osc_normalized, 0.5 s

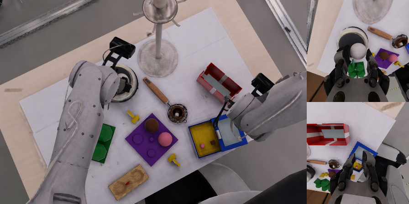R 218 -280 105, 8 -23 -97, -94 -34 0, 20. L 481 4 118, 16 -24 -96, -81 -59 1, 47. Camera 230 20 1024, 16 -8 -98, -46 -89 0

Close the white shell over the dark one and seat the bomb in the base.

[0.000, 0.000, 0.000, 0.000, 0.000, 0.000, 0.67, -0.304, -0.175, 0.114, -0.017, 0.012, -0.293, 0.31]
